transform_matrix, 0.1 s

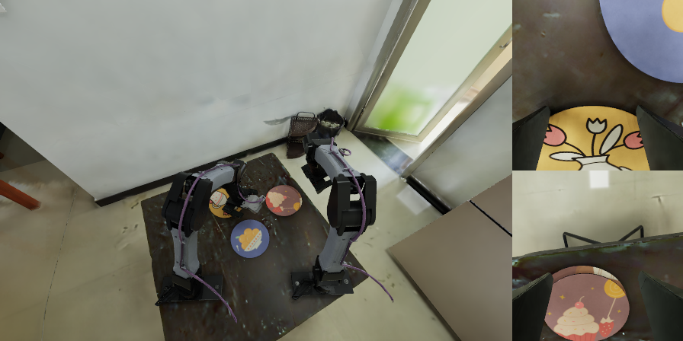R 365 -262 107, 12 -42 -90, -95 -31 1, 85. L 303 64 17, -22 -33 -92, -84 55 0, 85. Camera -117 13 827, 62 -3 -79, -4 -100 1
right matrix: 0.284 -0.951 0.124 0.365 -0.855 -0.309 -0.416 -0.262 0.434 0.012 -0.901 0.107; gripper: 0.085
left matrix: -0.502 -0.836 -0.220 0.303 -0.766 0.549 -0.335 0.064 0.401 0.001 -0.916 0.017; gripper: 0.085

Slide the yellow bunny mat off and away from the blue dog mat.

right matrix: 0.283 -0.951 0.125 0.366 -0.855 -0.309 -0.416 -0.262 0.435 0.011 -0.901 0.107; gripper: 0.086
left matrix: -0.365 -0.916 -0.168 0.327 -0.852 0.402 -0.335 0.091 0.374 0.021 -0.927 0.015; gripper: 0.086
